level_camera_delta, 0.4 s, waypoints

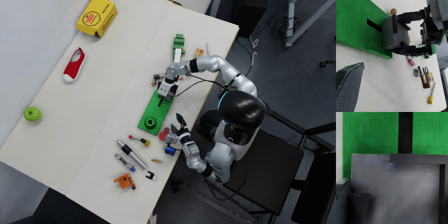R -13 1130 369, -20 88 -44, -91 -1 41, 64. L 34 1049 215, -41 31 86, 27 -86 44, 80. Camera 1159, 0 97 24, 100 0 0

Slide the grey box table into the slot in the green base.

R493497485498499500460 L500500500
